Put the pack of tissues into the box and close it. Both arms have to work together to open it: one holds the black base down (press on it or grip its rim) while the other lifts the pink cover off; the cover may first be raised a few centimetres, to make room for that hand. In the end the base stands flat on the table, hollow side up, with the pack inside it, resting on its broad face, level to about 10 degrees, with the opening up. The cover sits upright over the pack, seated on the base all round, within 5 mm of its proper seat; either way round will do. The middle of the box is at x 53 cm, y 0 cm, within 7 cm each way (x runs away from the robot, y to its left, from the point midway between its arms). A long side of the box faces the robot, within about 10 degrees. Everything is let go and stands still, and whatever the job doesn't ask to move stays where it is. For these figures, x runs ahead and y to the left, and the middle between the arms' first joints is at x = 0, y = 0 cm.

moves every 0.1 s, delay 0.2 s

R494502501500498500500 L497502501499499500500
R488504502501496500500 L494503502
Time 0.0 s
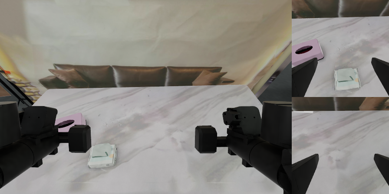C545 R549583301499564577600500501086 L438581301501562578600500499086

R486505503501495500500 L492504503499498500500
R486505503501495500500 L492504503498498500500
R490503502501496500500 L495503503
R490503502501496501500 L494502502499498500500
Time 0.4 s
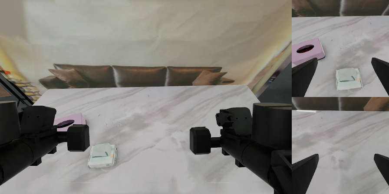C545 R544585302495563577600500507086 L436583302500564577600500500086

R488503502501496501500 L493502503499497500500
R486505502501495500500 L492503503
R485504503501495500500 L491504504498498500500
R485505503501495500500 L491504503498498500500
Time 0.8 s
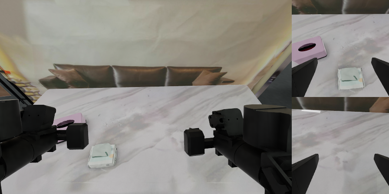C545 R539587302490562577599501513086 L433584303497565576600501503086

R485505503501495500500 L492503504498497500500
R485505502501495500500 L492504503498497500500
R486505502501495501500 L492504503
R487504503502496501500 L491504503499498500500
